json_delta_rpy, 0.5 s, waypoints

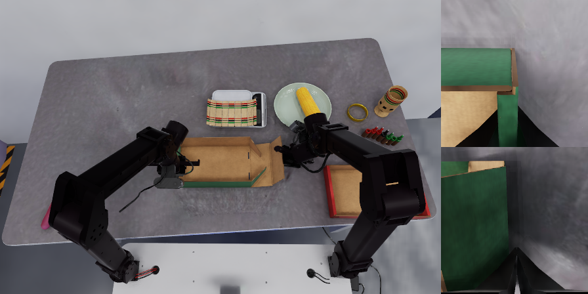R 313 -158 28, -1 64 -77, -4 -77 -64, 0. L 297 174 34, 3 2 -100, 3 100 2, 8. Camera 0 -14 878, 41 4 -91, -2 -100 -5

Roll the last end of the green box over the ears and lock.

{"right": {"position": {"x": 2.0, "y": 38.5, "z": 33.3}, "rotation": {"roll": -0.2, "pitch": -2.1, "yaw": -0.7}, "grip": 0.15}, "left": {"position": {"x": -1.8, "y": -0.2, "z": -1.0}, "rotation": {"roll": 0.1, "pitch": 0.6, "yaw": -0.6}, "grip": 0.00}}
